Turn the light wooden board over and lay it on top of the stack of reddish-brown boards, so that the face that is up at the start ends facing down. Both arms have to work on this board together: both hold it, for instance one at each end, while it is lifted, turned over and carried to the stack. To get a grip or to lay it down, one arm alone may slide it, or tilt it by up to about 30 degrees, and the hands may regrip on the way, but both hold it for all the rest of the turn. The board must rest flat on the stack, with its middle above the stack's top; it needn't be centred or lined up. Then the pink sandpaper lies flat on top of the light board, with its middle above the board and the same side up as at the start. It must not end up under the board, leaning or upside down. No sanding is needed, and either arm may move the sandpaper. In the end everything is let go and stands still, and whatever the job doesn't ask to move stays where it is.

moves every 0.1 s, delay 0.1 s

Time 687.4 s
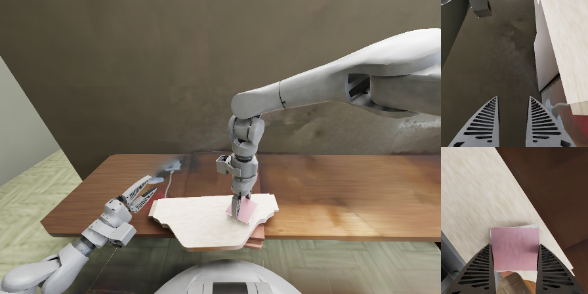C536 R521647354503600499553499585091e575527320 L436630369548493587505600505058e390571241 E500536

R470504500500497499500
R474505498500497500500
R482503498e479494499
R486504498e481492499
R487502504
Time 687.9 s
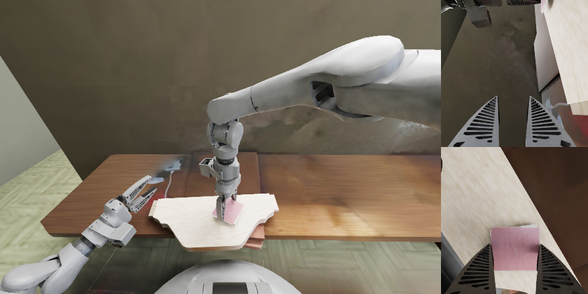C536 R509650354504600499550499587091e562529321 L436630369548493587505600505058e390571241 E500536

R489502503
R492504500
R495504499
R497504499e490496498
R498505500e491495499
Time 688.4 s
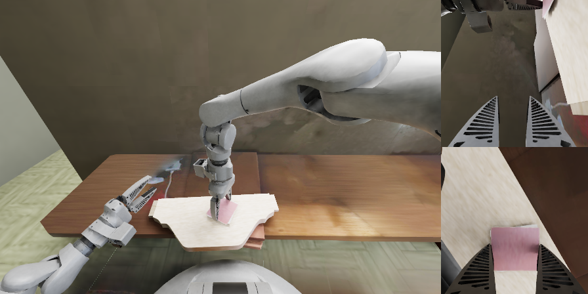C536 R505652354504600499550499587091e557529320 L436630369548493587505600505058e390571241 E500536

R494501503
R496501502
R499501501
R500502500
hold
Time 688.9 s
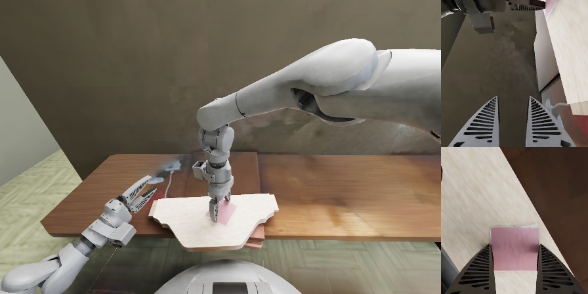C536 R503654355504600500550498587091e555529320 L436630369548493587505600505058e390571241 E500536

hold
hold
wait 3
R500500500500499500515
R500500500500499500515
R500500500500500500510
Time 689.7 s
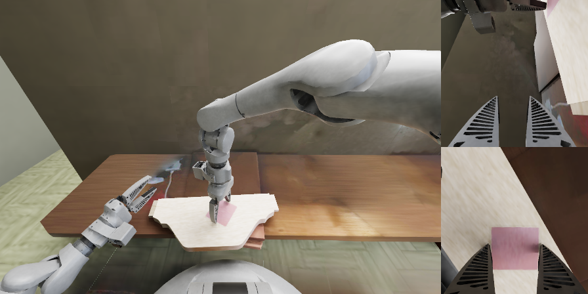C536 R504654355504600499549499587100e555529320 L436630369548493587505600505058e390571241 E500536

hold
hold
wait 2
R500492500
R500485500
R501470501
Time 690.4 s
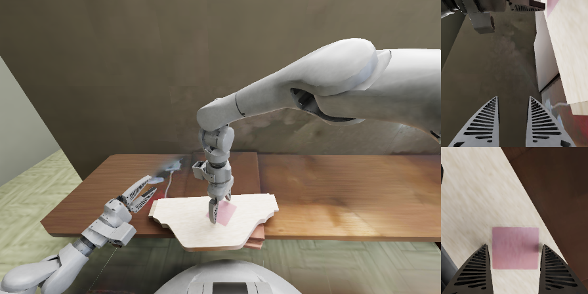C536 R504653355504600499549499587105e555528320 L436630369548493587505600505058e390571241 E500536

R499458501
R500452502
R500451502
R500462502
R500473501e495474495
